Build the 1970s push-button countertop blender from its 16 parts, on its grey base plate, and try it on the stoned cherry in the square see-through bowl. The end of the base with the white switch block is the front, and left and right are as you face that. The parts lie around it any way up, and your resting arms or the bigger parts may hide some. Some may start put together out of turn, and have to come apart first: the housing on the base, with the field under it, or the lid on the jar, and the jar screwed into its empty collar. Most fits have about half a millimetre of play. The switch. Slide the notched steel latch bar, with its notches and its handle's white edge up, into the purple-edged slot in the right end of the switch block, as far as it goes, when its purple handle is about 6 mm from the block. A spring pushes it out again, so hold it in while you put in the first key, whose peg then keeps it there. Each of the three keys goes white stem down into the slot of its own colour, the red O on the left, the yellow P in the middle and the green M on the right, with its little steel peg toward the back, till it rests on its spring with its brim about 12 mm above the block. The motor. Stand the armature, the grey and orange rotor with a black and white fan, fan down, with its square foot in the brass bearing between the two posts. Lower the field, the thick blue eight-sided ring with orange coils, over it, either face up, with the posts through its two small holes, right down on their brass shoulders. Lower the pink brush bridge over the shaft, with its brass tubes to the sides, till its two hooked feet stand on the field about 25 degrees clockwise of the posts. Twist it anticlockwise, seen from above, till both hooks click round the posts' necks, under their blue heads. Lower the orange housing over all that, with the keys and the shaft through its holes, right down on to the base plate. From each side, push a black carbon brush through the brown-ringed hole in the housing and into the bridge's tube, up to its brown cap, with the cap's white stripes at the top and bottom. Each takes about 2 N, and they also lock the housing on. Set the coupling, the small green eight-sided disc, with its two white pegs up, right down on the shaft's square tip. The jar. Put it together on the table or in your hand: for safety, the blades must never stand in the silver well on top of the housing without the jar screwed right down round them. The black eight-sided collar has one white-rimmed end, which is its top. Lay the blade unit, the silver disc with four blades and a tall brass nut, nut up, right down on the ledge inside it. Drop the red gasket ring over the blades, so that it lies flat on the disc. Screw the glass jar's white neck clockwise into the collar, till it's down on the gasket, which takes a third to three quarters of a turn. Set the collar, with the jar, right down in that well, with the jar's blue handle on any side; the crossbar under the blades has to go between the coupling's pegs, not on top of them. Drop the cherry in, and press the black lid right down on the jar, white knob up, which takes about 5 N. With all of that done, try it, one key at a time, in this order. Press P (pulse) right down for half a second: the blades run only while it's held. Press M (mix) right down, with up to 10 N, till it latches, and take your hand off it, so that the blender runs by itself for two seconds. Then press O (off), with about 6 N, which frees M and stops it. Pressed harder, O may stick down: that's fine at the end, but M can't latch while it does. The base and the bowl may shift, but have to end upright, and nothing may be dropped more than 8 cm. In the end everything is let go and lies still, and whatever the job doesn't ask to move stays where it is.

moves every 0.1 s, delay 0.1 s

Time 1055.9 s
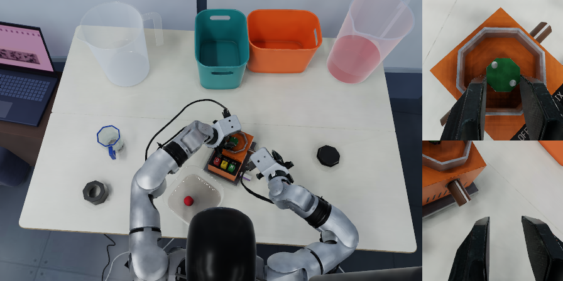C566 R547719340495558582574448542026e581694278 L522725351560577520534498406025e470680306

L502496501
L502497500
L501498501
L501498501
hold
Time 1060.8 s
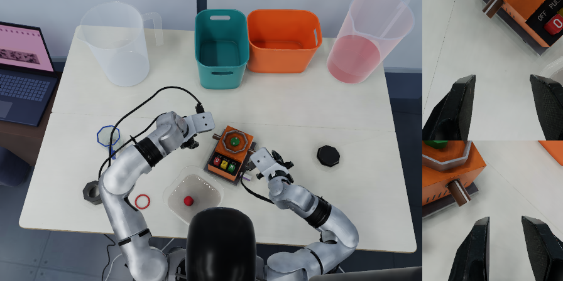C566 R547719340495558582574448542026e581694278 L490710346525594521529514405047e456663300

L474496494498504509500
L474497493497504507507
L470498492495504507507
L463497491494504509500
L475498494496504507500
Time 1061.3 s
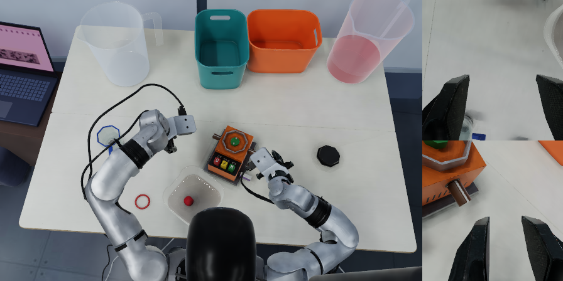C566 R547719340495558582574448542026e581694278 L476709343514598515524511404053e451660296

L473499494495504505508
L470500491494504504508
L462500489493504504505
L474501492494504503500
L474503492494504502508
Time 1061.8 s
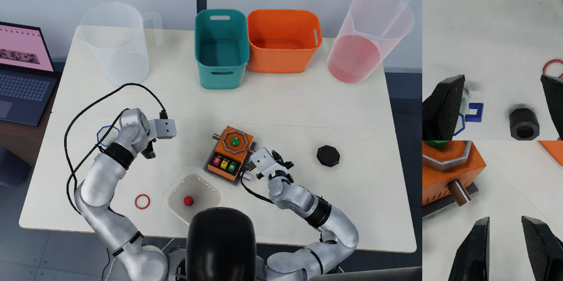C566 R547719340495558582574448542026e581694278 L462710339507600505520503402061e447660293

L470506489493503501508
L464507486492503501505
L475505490494503501500
L476507490495502499508
L472510487496501498508
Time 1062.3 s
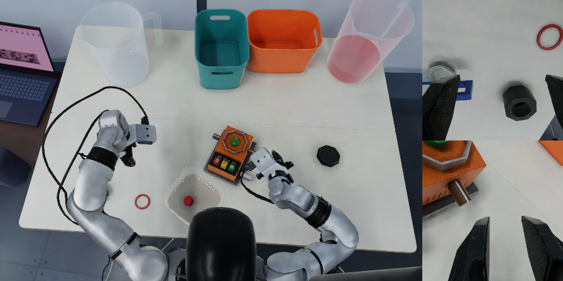C566 R547719340495558582574448542026e581694278 L449712334505600494517493402070e443662290

L466512484495500498505
L477508489497501499500
L478510488498500498506
L475513485500498497506
L470516482500497496500
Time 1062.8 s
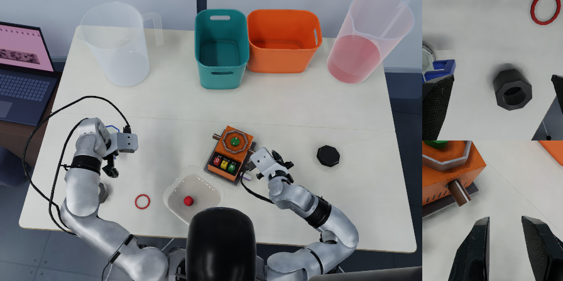C566 R547719340495558582574448542026e581694278 L437717328508599488519487403079e438665287

L481511490501499496500
L482512490503497497500
L479515487506495497500
L478518484506494496500
L485515488505496496500
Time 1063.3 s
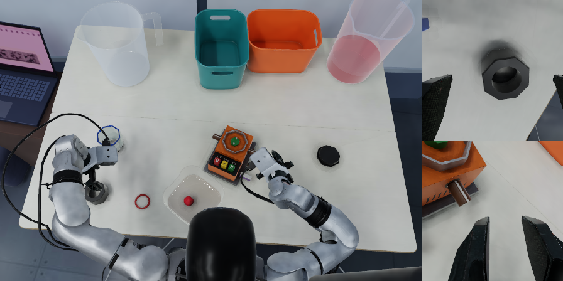C566 R547719340495558582574448542026e581694278 L425724321513599491526488404081e434668281

L489513492506496497500
L489511494506496498500
L492511494505496499500
L495510496504497499500
L495508496504497499500
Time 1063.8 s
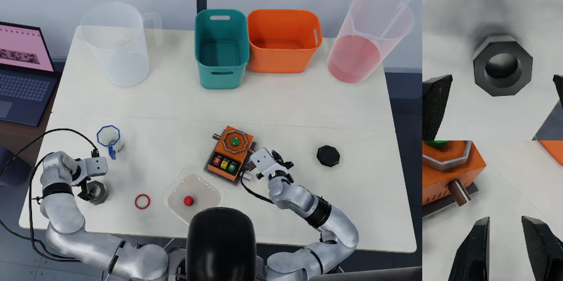C566 R547719340495558582574448542026e581694278 L419730317515599499532494405081e431670277

L496508496503498498500
L496506496503498498500
L495506496503498499500
L494505497503497500500
L495504497502498499500
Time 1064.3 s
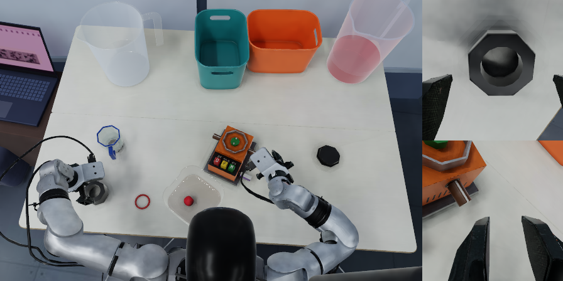C566 R547719340495558582574448542026e581694278 L417733315517599504535498406081e430670275

L498503498
L498501499
hold
hold
L500510501
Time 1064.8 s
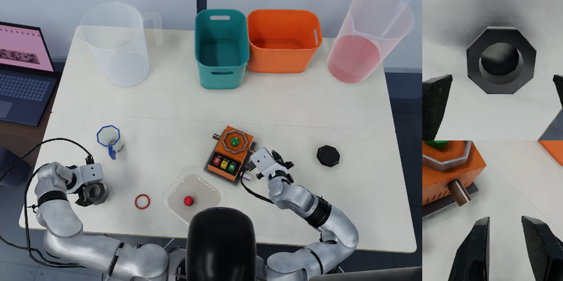C566 R547719340495558582574448542026e581694278 L417733315517598505536498407081e430671275

L501517501501500500500
L502518502
L501514502
L501512502
L501511501
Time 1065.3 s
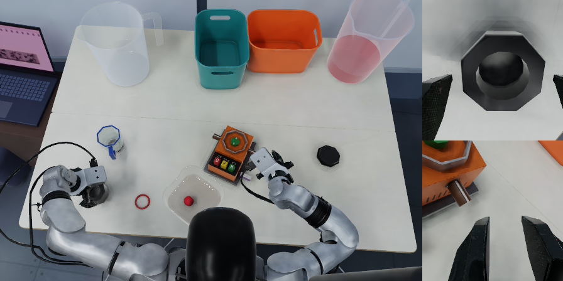C566 R547719340495558582574448542026e581694278 L417740315517598505536499407081e431673276

L500507501
L500506501
L499507501
L500507500
L499507500
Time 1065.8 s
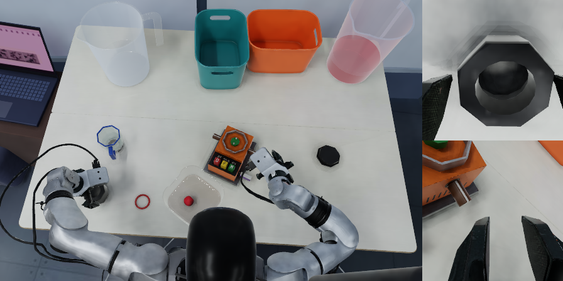C566 R547719340495558582574448542026e581694278 L418743315517598506535499407081e431675278

L500507500
L499505499
L499502500
L499501500500500500466
L498501499500500500466
